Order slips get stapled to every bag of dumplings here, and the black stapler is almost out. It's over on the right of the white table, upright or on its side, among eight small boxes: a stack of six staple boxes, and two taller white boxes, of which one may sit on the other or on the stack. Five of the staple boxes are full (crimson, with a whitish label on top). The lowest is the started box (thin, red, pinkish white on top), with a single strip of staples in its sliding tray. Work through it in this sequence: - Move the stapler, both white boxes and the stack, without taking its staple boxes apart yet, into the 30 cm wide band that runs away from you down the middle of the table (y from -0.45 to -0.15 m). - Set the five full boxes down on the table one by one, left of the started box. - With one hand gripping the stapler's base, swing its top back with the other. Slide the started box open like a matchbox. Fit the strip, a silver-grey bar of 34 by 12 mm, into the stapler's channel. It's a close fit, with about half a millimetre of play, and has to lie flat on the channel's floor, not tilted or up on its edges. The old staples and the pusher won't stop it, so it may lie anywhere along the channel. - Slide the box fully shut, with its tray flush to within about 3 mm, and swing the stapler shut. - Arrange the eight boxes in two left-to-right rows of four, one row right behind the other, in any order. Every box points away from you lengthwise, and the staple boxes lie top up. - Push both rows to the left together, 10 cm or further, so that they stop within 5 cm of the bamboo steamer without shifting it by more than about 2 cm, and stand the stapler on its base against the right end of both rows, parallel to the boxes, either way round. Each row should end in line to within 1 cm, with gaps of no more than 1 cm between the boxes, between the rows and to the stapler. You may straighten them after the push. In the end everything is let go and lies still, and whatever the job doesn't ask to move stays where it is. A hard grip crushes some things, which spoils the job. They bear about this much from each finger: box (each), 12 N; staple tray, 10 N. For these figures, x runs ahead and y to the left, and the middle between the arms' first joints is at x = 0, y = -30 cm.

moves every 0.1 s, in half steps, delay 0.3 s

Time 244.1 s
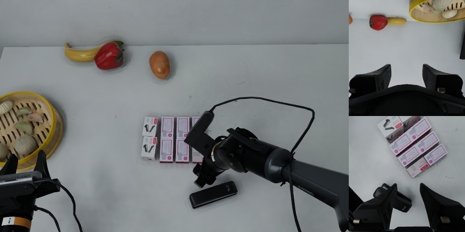C564 R514693307481597515558499581054 L418655301487524596401500486052

R509490465495452497500
R508490463497452497500
R508490463497452495500
R508492463497452495500
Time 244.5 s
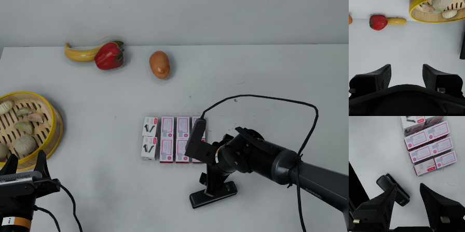C564 R515692302479597509534499594054 L418655301487524596401500486052

R506492462497452497500
R506490462497454497500
R505490466495460497500
R503492469495466497500
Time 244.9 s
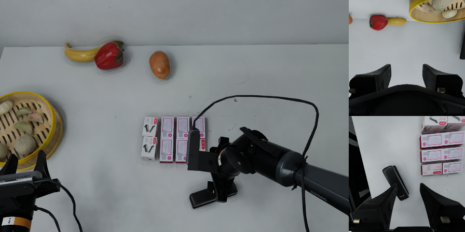C564 R517691298480598503508498600054 L418655301487524596401500486052

R502492471496468499500
R500490471498470498500
R502490471498470498500
R500492473496476499500
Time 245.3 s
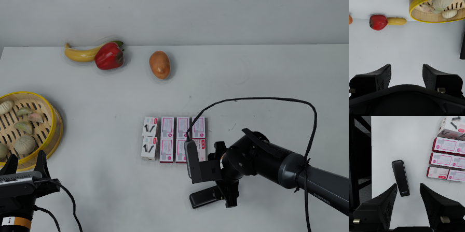C564 R518690295483598499486499599054 L418655301487524596401500486052

R502494481496484499500
R499496486496492501500
R497494488
R497494488
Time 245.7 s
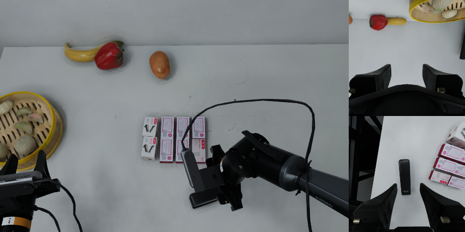C564 R519690292484599497472499596054 L418655301487524596401500486052

R497494488
R498496490
R498498492
R499500496
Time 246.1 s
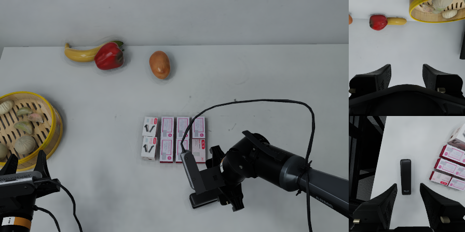C564 R519689292484599496470499595054 L418655301487524596401500486052

hold
hold
hold
R500528498500500500494
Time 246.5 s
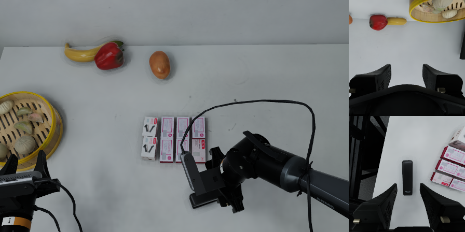C564 R519689291484599495470500595054 L418655301487524596401500486052

R498548498500500500494
R496548501
R493546506
R492544508
R493542508
R493530508
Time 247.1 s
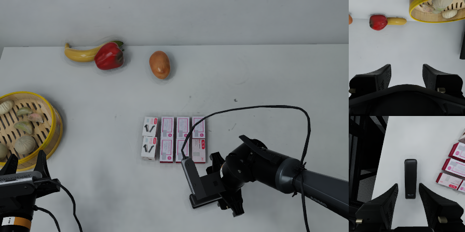C564 R519695289485599493469502595049 L418655301487524596401500486052

R495526507
R495524507
R495524507
R495524507
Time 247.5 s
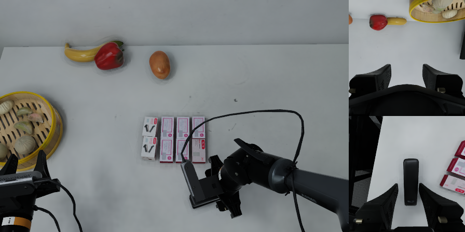C564 R519700289484599493469502595049 L418655301487524596401500486052

R497524507
R497524507
R497520507
R497514507
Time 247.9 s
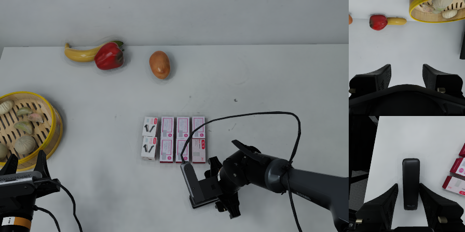C564 R519703289484599493469502595049 L418655301487524596401500486052

R497508507
R497506507502500500494
R497506507502500500494
R497504507502500500489
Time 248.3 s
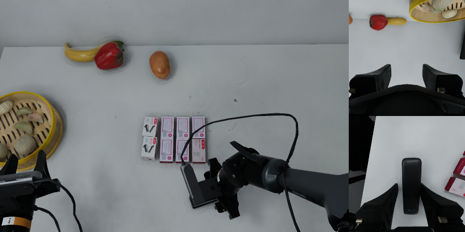C564 R519705289484598493469502595049 L418655301487524596401500486052

R497502505502500502489
R499500504502500500489
R500500502500500500489
R500500500500500500490
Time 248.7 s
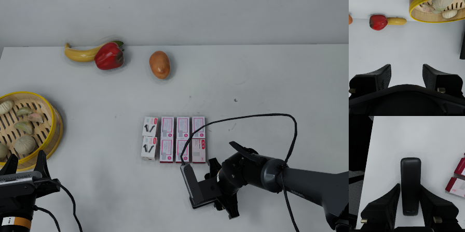C564 R519706290484599493469501595037 L418655301487524596401500486052

R500500500500500500494
R500500500500500500494
R500500500500500500494
R500500500500500500505
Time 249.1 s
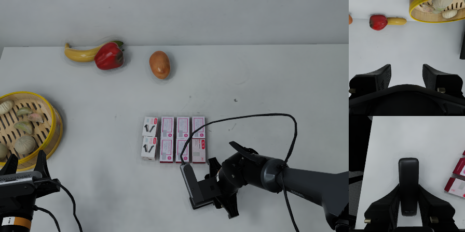C564 R518706290484599494469501595033 L418655301487524596401500486052

hold
hold
R501470504500516500500
R502442508500532500500
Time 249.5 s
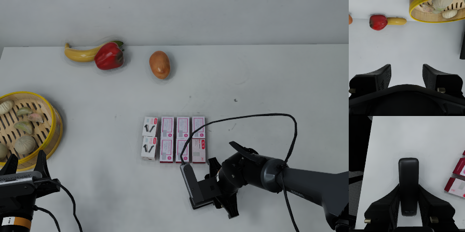C564 R518706290484599494469501595033 L418655301487524596401500486052

R502440518500544500500
R504452526500548500500
R507470533500550502500
R508480537500550502500
R507484541500550502500
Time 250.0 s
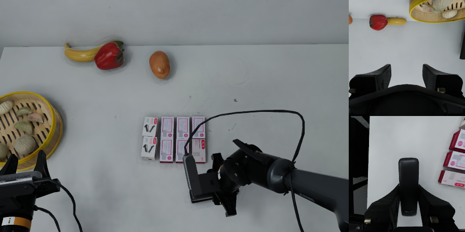C564 R518700291483599497485501599033 L418655301487524596401500486052

R506486544502550502500
R507488543502552502500
R509492541500552500500
R507492543500552502500
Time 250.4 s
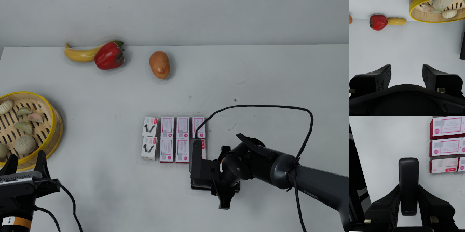C564 R519698296483599501513501599033 L418655301487524596401500486052

R506492544502552502500
R506492544502550502500
R506492544502550502500
R506492546502552502500
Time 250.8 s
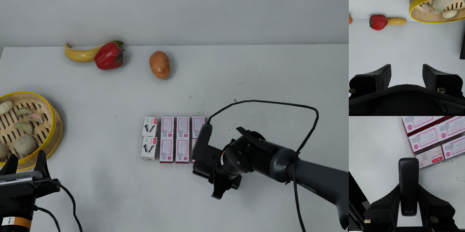C564 R521698302485599505541502591033 L418655301487524596401500486052

R508492545502552502500
R507492543502552502500
R509492543502552500500
R511492541500552500500
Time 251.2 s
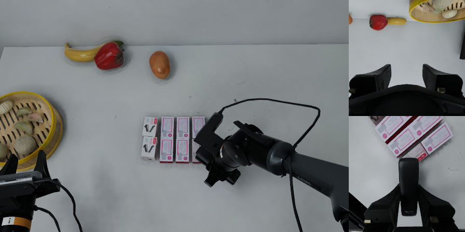C564 R521698307487599509562501578033 L418655301487524596401500486052

R511490541500552500500
R511490541500552500500
R511490541502550500500
R511492541502550500500
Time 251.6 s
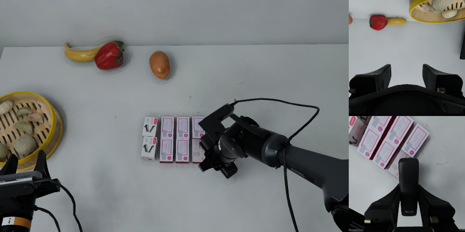C564 R522698314490599513584501554033 L418655301487524596401500486052

R513492540502552500500
R513494540502552500500
R513498540500552500500
R509510531500538500500
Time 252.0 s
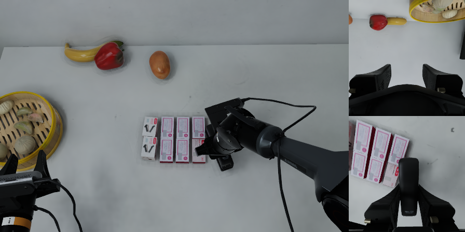C564 R523698319494599515595501532033 L418655301487524596401500486052

R505516521502524500500
R501518514502512500500
R499514515504508499500
R495508515504504501500
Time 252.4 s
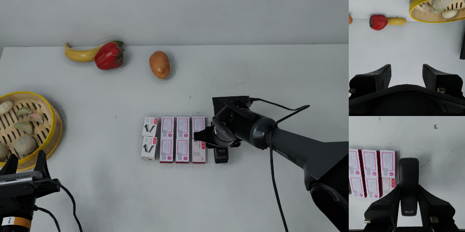C564 R524700325499599515600501503033 L418655301487524596401500486052

R491504514
R488502513
R487502513
R485502514
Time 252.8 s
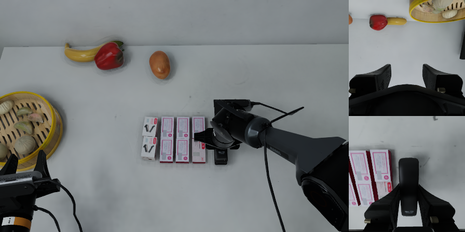C564 R524705325501599514600499498033 L418655301487524596401500486052

R486500511
R492498508
R495498505
R497498505
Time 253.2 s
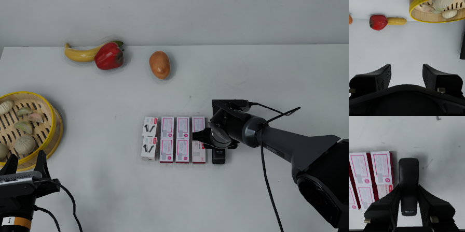C564 R523706326500599515600500497033 L418655301487524596401500486052

R497498505
R497498505
R498498502
hold
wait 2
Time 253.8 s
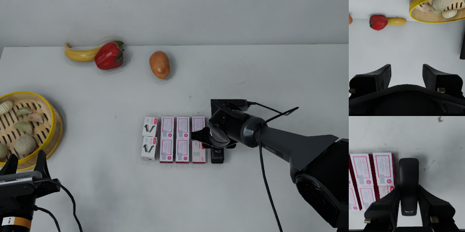C564 R522706327500599516600500497033 L418655301487524596401500486052

R500498500500500500514
R500498502500500500511
R500498502500500500505
hold
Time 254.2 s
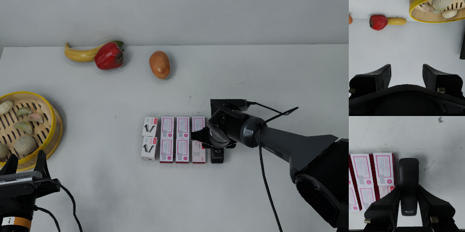C564 R522706327500599516600500498035 L418655301487524596401500486052

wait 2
R502460500502494500500
R502422498502486500500
R506414499504472499507
R509426494504462499507
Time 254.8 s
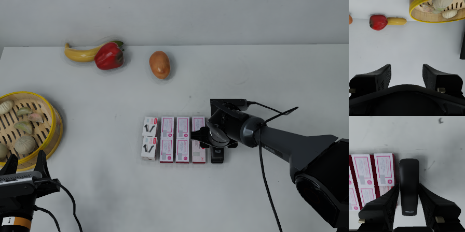C564 R522706327500599517600500498044 L418655301487524596401500486052

R511458494504456499511
R513478493504454501508
R517494492504454501510
R515500495504452501507
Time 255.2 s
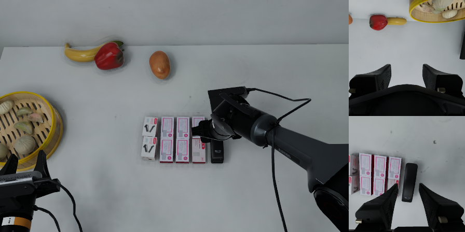C564 R522693328496598521599501515051 L418655301487524596401500486052

R510500498505452503508
R508498500505452505505
R508498500506452507505
R510498500506454507500
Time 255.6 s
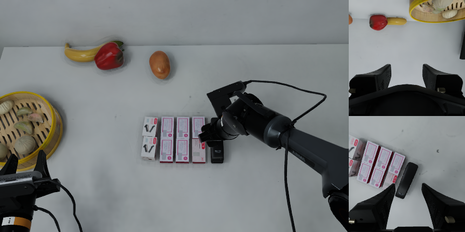C564 R524691328491597521591500541064 L418655301487524596401500486052

R510500498508454507500
R508500498508454507500
R508498498506452507500
R508498500506452507500
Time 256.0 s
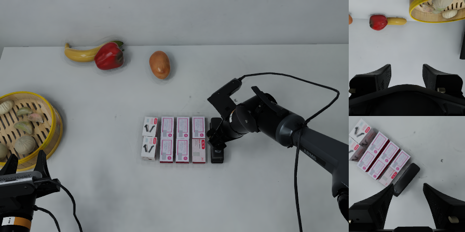C564 R526691328483596520577501564070 L418655301487524596401500486052

R508498498506452507500
R509500496504452507500
R508502492502452508500
R510502490499452506500
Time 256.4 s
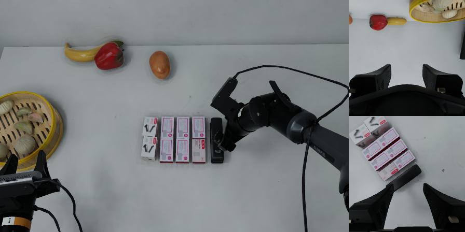C564 R527691329474595517557500582070 L418655301487524596401500486052

R508504490497452507500
R507504492497452507500
R507510494498452509500
R507516492498452509500
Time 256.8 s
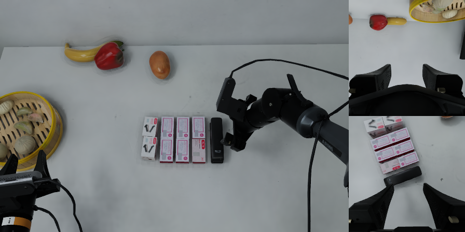C564 R529691329467593513533499594070 L418655301487524596401500486052

R503534493497468507500
R496544493497484505500
R492546493497496505500
R495538495
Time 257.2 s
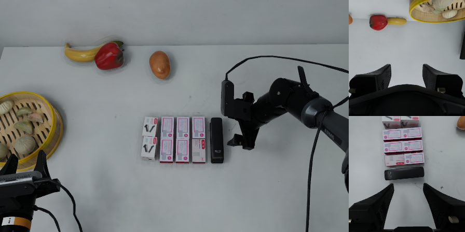C564 R531693329462592504507499600070 L418655301487524596401500486052

R497532495
R497528495
R497526495
R497526495
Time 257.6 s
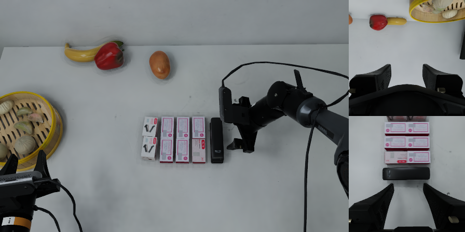C564 R530699329461592501502500600070 L418655301487524596401500486052

R497524495
R496524493
R496524493
R498518492
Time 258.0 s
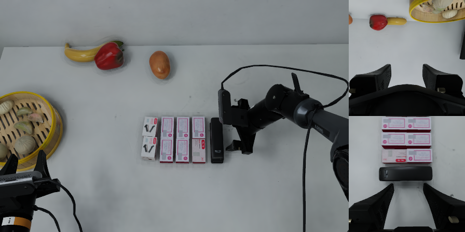C564 R530702329460592501502499600070 L418655301487524596401500486052

R498512492
R498508492
R498506492
R498506492
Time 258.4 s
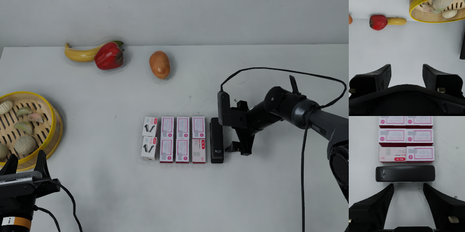C564 R530704329460592502502499600070 L418655301487524596401500486052

R498506492
R499504496
hold
hold
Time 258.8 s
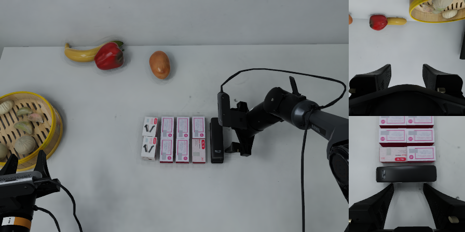C564 R530705329460592501503500600070 L418655301487524596401500486052

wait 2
R490500500
R480498500
R471498500
R466496503
R465496508
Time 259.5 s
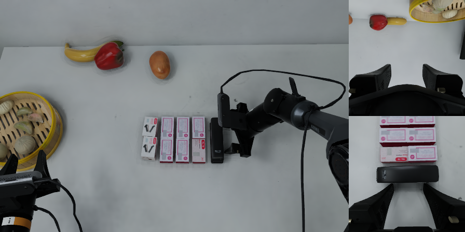C564 R529706328460591500502501600070 L418655301487524596401500486052

R465496510
R467494507
R467494507
R465496508
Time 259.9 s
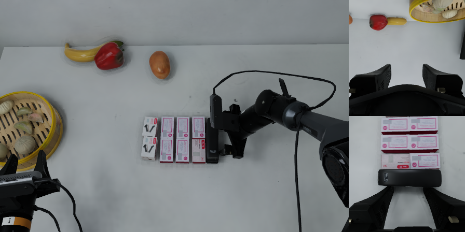C564 R524706327460591500502502600070 L418655301487524596401500486052

R463496508
R457494507
R450494507
R444494506
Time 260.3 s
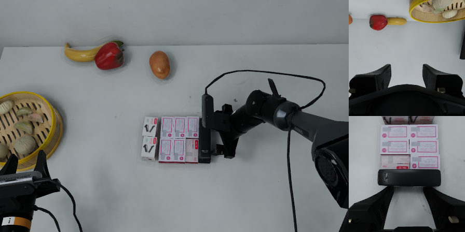C564 R519706328459591500503502600070 L418655301487524596401500486052

R440494505
R440494505
R440494505
R440496507
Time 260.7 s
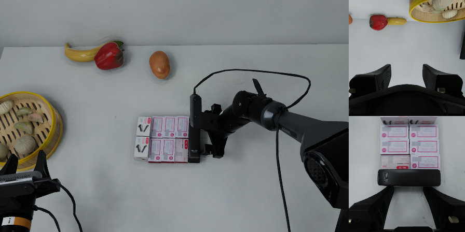C564 R512706328460592500503502600070 L418655301487524596401500486052

R440496507
R440494505500500500500
R439494503
R441494501
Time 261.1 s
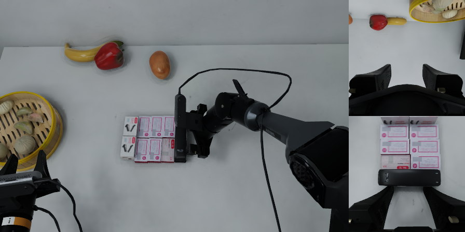C564 R502706328460592500503501600070 L418655301487524596401500486052

R440494499
R440494497
R440494497
R440494497
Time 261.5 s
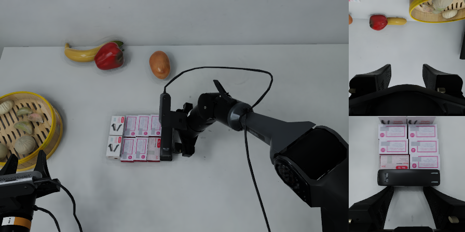C564 R493706329460592501504501600070 L418655301487524596401500486052

R442494496
R442494496
R442494496
R446494497
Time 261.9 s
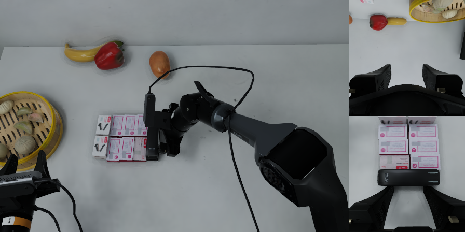C564 R483706330460592501504501600070 L418655301487524596401500486052

R452494496
R460494496
R474496495
R479496496
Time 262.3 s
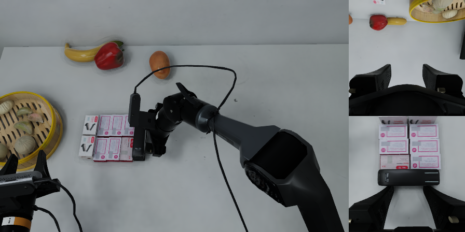C564 R474706329460592500504501600070 L418655301487524596401500486052

R481496498
R479496496
R479496496
R479496496
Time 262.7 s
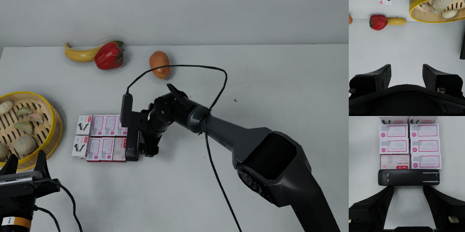C564 R470706329460592500504501600070 L418655301487524596401500486052

R479496496
R485496495
R491496496
R495496497
